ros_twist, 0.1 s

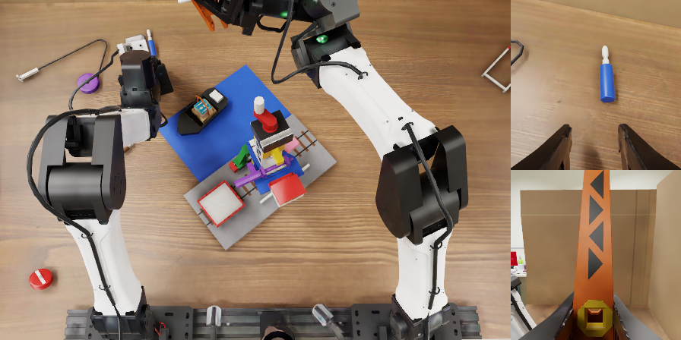R 441 108 433, -1 97 26, 100 1 -1, 22. L 556 273 38, 82 16 -55, 24 -97 7, 32. Camera 29 21 890, 31 1 -95, -1 -100 -1

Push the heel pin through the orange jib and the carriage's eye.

right_twist: {linear: {x: 0.024, y: -0.015, z: -0.106}, angular: {x: -0.07, y: 0.62, z: 0.07}}
right_gripper: {position: 0.000}
left_twist: {linear: {x: 0.003, y: -0.037, z: -0.015}, angular: {x: 0.09, y: -0.01, z: -0.04}}
left_gripper: {position: 0.032}
